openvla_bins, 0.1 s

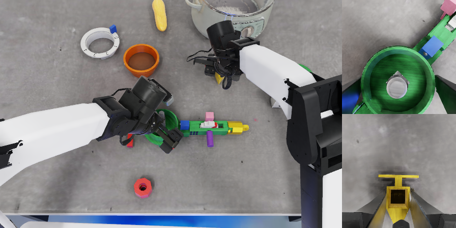R 149 -127 843, 7 0 100, 98 21 -6, 25. L -25 27 728, 34 9 94, 71 63 -31, 87. Camera 706, 2 -46 -89

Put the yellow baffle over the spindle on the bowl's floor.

126 127 120 125 125 126 0 125 127 119 128 128 128 255
